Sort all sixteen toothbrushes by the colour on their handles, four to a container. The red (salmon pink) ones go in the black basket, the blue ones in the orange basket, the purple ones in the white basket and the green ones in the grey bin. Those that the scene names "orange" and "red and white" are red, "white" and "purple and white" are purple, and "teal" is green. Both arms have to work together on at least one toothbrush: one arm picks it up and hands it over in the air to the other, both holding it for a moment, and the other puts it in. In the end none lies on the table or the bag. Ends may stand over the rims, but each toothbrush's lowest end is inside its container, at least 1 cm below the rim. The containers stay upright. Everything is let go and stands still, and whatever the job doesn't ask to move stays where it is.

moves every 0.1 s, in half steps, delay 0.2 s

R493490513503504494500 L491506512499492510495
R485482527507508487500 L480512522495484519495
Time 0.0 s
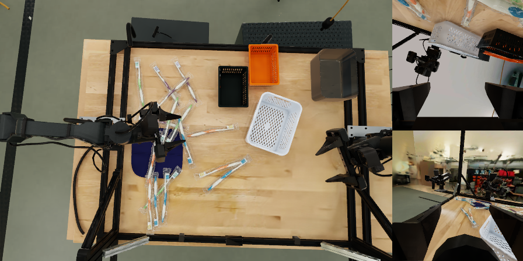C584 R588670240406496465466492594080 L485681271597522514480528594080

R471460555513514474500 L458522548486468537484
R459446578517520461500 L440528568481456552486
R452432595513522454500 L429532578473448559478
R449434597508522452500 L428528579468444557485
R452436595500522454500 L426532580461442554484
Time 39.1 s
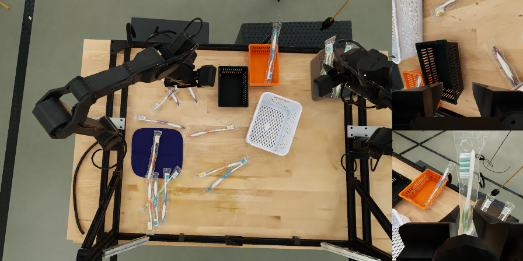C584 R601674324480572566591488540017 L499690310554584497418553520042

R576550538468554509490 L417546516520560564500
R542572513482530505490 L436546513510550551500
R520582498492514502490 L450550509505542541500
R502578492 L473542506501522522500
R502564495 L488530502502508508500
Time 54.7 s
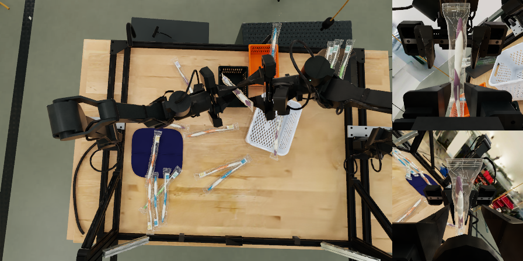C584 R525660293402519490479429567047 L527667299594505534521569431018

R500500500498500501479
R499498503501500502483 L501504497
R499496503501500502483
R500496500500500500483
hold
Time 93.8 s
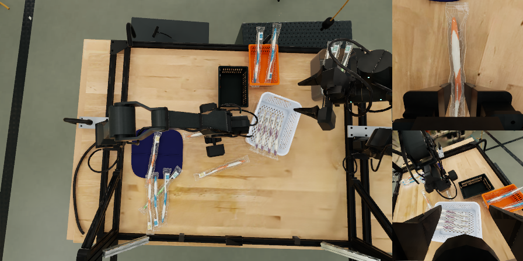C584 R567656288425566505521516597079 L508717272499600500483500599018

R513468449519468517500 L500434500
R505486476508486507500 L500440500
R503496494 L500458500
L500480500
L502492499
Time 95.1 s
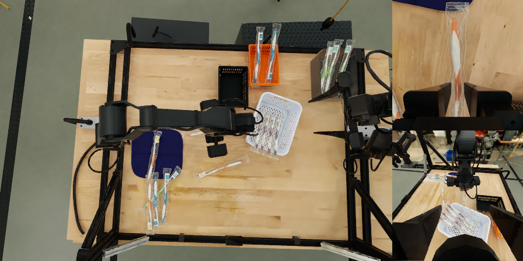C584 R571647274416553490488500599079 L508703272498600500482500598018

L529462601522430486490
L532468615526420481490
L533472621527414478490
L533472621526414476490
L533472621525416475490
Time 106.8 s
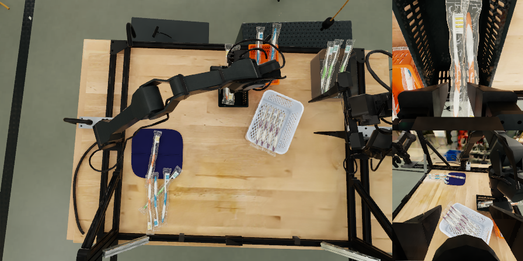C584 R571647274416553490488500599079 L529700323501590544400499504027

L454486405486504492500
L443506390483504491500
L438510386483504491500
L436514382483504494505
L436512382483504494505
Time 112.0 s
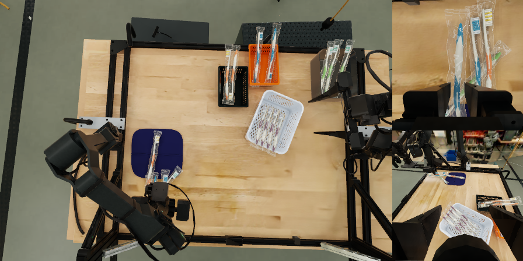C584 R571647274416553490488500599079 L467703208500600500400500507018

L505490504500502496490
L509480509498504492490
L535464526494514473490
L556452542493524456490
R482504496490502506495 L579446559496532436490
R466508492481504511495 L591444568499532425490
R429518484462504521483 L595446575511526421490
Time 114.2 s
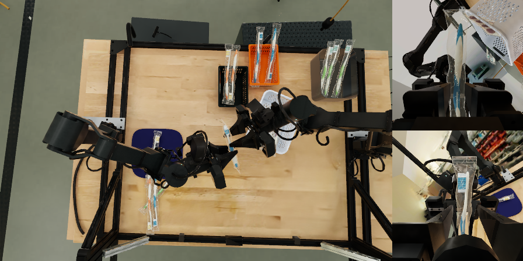C584 R517659259409503458473571565030 L525667255594506535472571564018

R498502501500500500483
R499502503500502500483
R500502500500500500483
hold
hold
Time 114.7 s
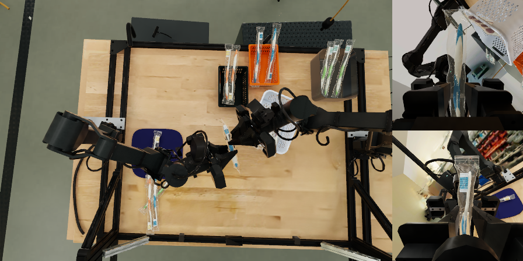C584 R517659259409503458472571565018 L525667255593506535472571564018

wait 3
L500500500500500500525
L500498500500500500525
L502500499500500500521
R499494498
R499496498
R500496500
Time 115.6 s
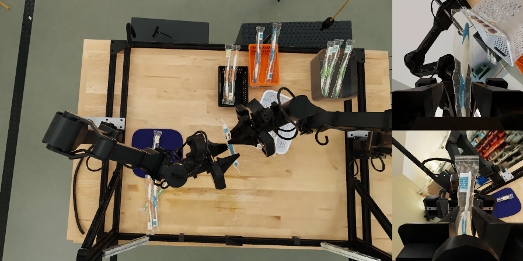C584 R517660260409503459473571565018 L525667254594505534472572564042

hold
R508498502 L485502494
R514500508 L471500489
R515508535498512492490 L449504483508504507500
R515514560496520484490 L433510478518506515500
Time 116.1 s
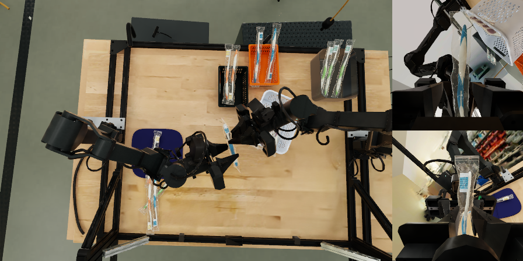C584 R517659260409503459473571565018 L523667254594505534472572564042

R506528597492536470490 L432518481539514529500
R497536621490546462490 L439524488555522540500
R500540635492552457490 L445530496563528547500
R506540638492552457490 L446532494565532551500
R519542636493552454490 L446534494565538551500
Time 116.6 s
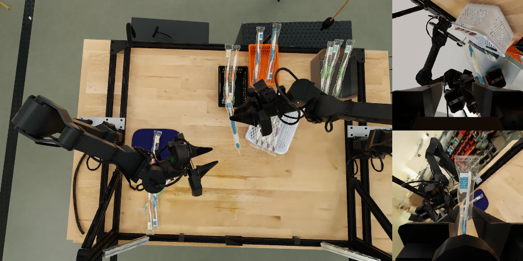C584 R519665281404522483507576564018 L508670250595517526469543585042

R526540637494552453490 L446532494565540551500
R540540633496552452490 L444534495563542547500
R549540633497550449490 L443534493561546548500
R563536625497548449490 L444536495557550548500
R571534623498546446490 L443534493555552549500
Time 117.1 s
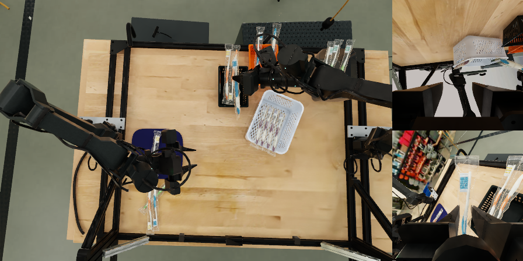C584 R526675315422559522562564546018 L494678249587548511498481598042

R581530617499546445490 L442536494552556549500
R587526611498544444490 L440536495548558549500
R592526600498540444490 L438538496544560551500
R591526589499536445490 L437538494540564551500
R568540556498524460490 L435538495534566552500
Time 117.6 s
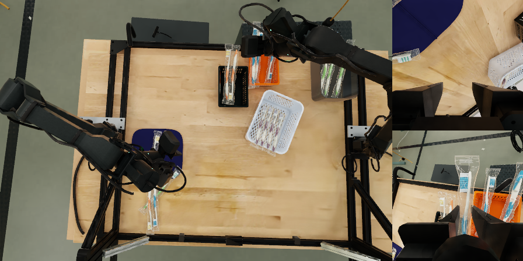C584 R546683344471586542596525514018 L479686248562578503556454569042

R543556528497516474490 L434538496529568552500
R517562506499506489490 L431540495523568554500
R505558497 L433540494517568555500
R500540496 L445544496511556544500
R500522500 L457548497505544534500
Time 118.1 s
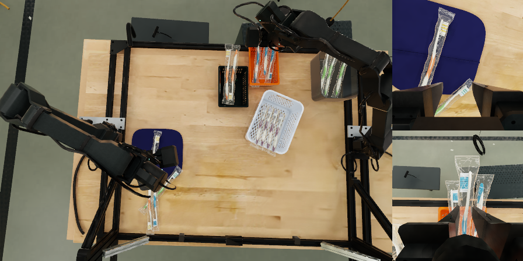C584 R558695354501590543600500498018 L462696247521598501597479513042

R498508501500500500514 L476540498504522519500
R500504500499500498509 L491530500502510508500
R500500500500500500507 L498516501
L501506502
hold
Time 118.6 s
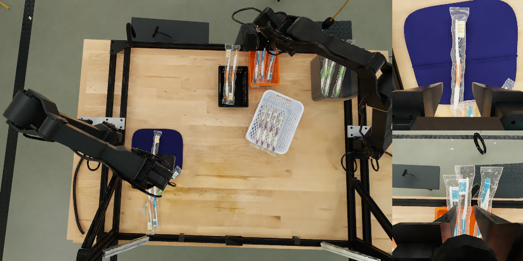C584 R558699353501590543600500499027 L455705246500600501599500487042

hold
hold
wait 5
R503488496 L499508498
R501476490 L499518498
R503450473499492503504 L500534500
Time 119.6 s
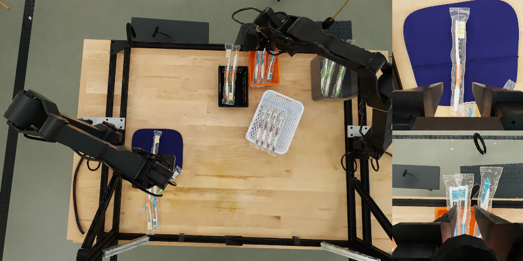C584 R558699353501590544600500499027 L455705246500600501599500486042

R504432454497484504500 L499546503
R508428424497464511517 L498546501
R515432404497448515515 L500542500
R518438389501434518526 L500528500
R518438385505428520519 L498518501
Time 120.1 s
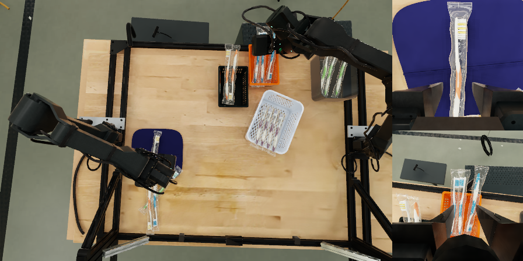C584 R560684342489590541599505515040 L455714246500600501599500486042

R519438382508424523524 L500508500500500500460
R517440378511424524515 L500504500500500500460
R518438380516424525512 L497502502500500500470
R520438379522424527506 L495504503501500502483
R520436379526426529500 L497504502501500502484
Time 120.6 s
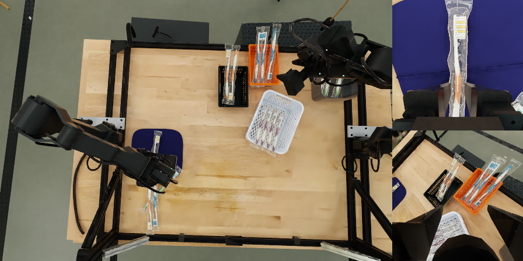C584 R564668313449582526568520570075 L455717246501600501599499486018

R521436383528428530500 L495504503501500502484
R522438387531432531500 L497490502
R522440392532436533500 L495476503
R514458419525454525500 L498450501
R509472447516470516500 L498434501
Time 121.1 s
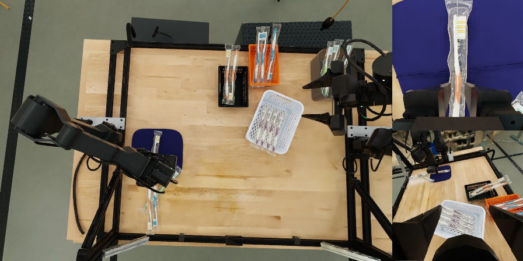C584 R569652284421561501508510599079 L455716246501600501599499486018

R503488477507486508500 L500444500
R502496492502494503500 L498460501
L500480500
L500492500
hold
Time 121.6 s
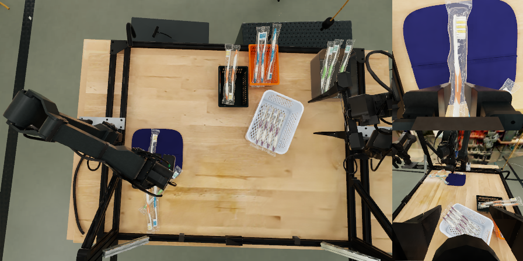C584 R570647274416553490488500599079 L455704246500600501599500486018

hold
L506490506
L511482512
L540474539503500494490
L564470565508500489490
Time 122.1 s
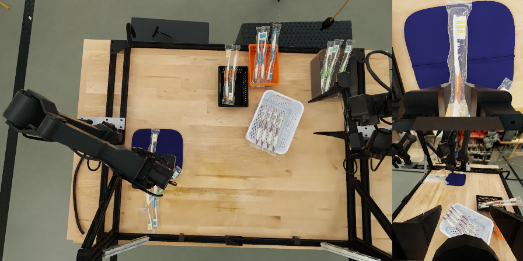C584 R571647274416553490488500599079 L456702247500600501599500487018

L587476586509498488490
L599482596511498487490
L602484601514498488490
L602484601514500488490
L600484602515498489490
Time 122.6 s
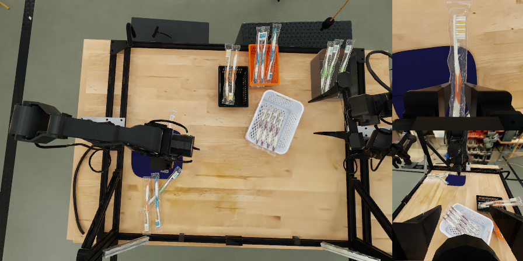C584 R571647274416553490488500599079 L474697265508599506599492487018

L601484604516496491490
L603482598517496493490
L600484602519496494490
L601484599518496495490
L600482600519494496490
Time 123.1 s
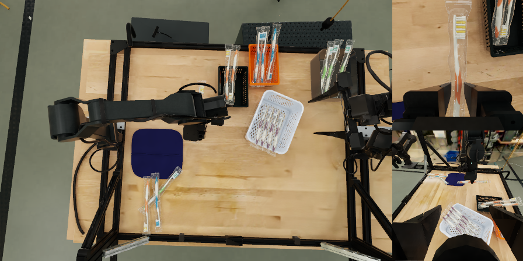C584 R571647274416553490488500599079 L500694290516597519598486488018

L600482600520494498490
L600480600521494500490
L595484596520494503490
L592488591518494504490
L568514560513494502490
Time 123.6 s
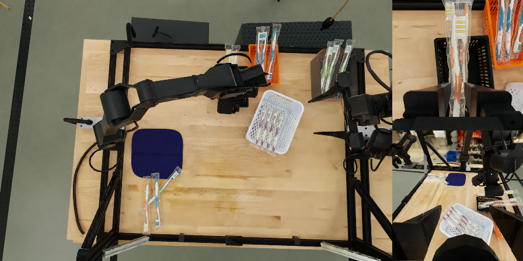C584 R571647274416553490488500599079 L526691314517592535598486490018

L546538534508496502490
L523554508
L510556497
L500540496
L499526498
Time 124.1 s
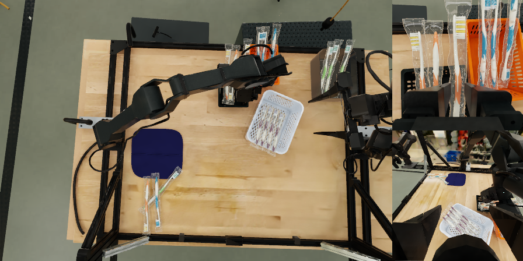C584 R571647274416553490488500599079 L538698325514589543599489491018

L500510500500500500514
L500504500500500500510
L498502501501500502508
L498502501
L500500500
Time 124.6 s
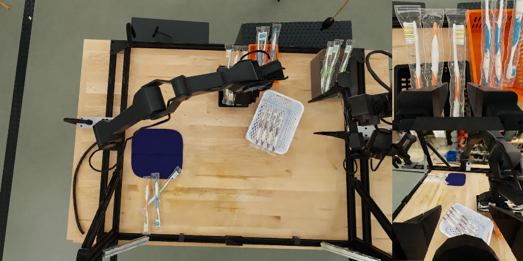C584 R571647274416553490488500599079 L538703324514589543599489491027

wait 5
L498488497
L497474490
L487458473497500499500
L478446457495500496500
L460464428492500493500
